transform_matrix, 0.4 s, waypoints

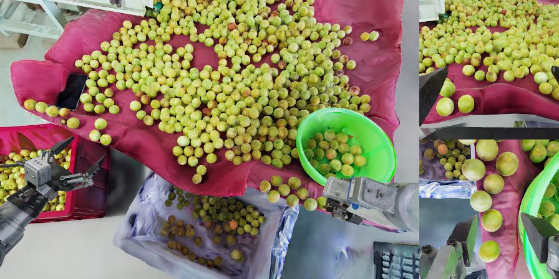R 420 -282 479, 15 13 -98, 98 -13 14, 47. L 413 324 529, 91 -28 -30, -28 -96 2, 101. Camera 292 -17 1091, 33 9 -94, 21 -98 -1
right matrix: 0.108 0.982 0.153 0.420 0.983 -0.128 0.129 -0.282 0.146 0.136 -0.980 0.479; gripper: 0.047
left matrix: 0.295 -0.283 0.913 0.413 -0.066 -0.959 -0.276 0.324 0.953 0.021 -0.302 0.529; gripper: 0.101

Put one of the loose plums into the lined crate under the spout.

right matrix: 0.184 0.968 0.170 0.397 0.972 -0.204 0.113 -0.278 0.144 0.145 -0.979 0.460; gripper: 0.048
